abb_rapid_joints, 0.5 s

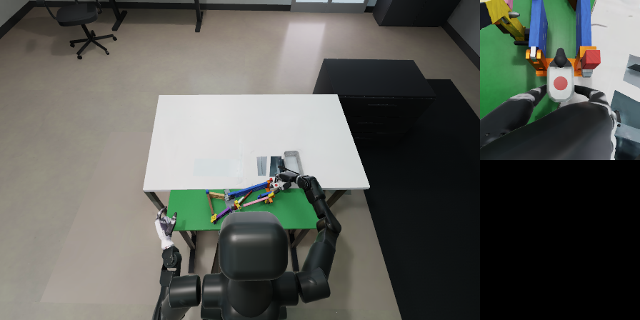R joints -51 -35 35 35 -15 -7 41, 535 -206 42, -18 48 -86, 95 31 -2, 33, tips 2 88 168, 2 140 186, -10 96 122, -27 101 119, -48 106 117. L joints 13 25 3 -25 -37 -5 28, 360 342 168, 77 -49 41, 55 83 -3, 52, tips -5 92 166, -4 159 173, 7 110 114, 24 113 115, 42 111 114. Camera -88 40 1249, 56 -3 -83, -4 -100 1
T_ROB_R: MoveAbsJ [-51.1,-35.4,35.4,35.1,-14.8,-7.5,41.0], vmax, fine, tool0;
T_ROB_R: g_MoveTo 33.3;
T_ROB_R: Set_thumb [2.4,87.8,167.5];
T_ROB_R: Set_index [1.7,139.5,185.8];
T_ROB_R: Set_middle [-10.4,95.9,121.6];
T_ROB_R: Set_ring [-27.3,101.2,119.3];
T_ROB_R: Set_little [-47.8,105.9,117.5];
T_ROB_L: MoveAbsJ [13.3,25.2,2.6,-25.0,-36.9,-4.7,28.0], vmax, fine, tool0;
T_ROB_L: g_MoveTo 51.6;
T_ROB_L: Set_thumb [-5.1,91.8,166.0];
T_ROB_L: Set_index [-3.7,159.1,173.2];
T_ROB_L: Set_middle [6.6,109.7,114.2];
T_ROB_L: Set_ring [24.3,112.5,115.4];
T_ROB_L: Set_little [42.3,110.6,113.6];

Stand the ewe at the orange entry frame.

T_ROB_R: MoveAbsJ [-51.1,-35.2,35.4,35.7,-14.9,-8.2,40.3], vmax, fine, tool0;
T_ROB_R: g_MoveTo 0.0;
T_ROB_R: Set_thumb [2.4,87.6,167.6];
T_ROB_L: g_MoveTo 56.6;
T_ROB_L: Set_thumb [-5.1,92.4,165.9];
T_ROB_L: Set_index [-3.6,158.5,173.2];
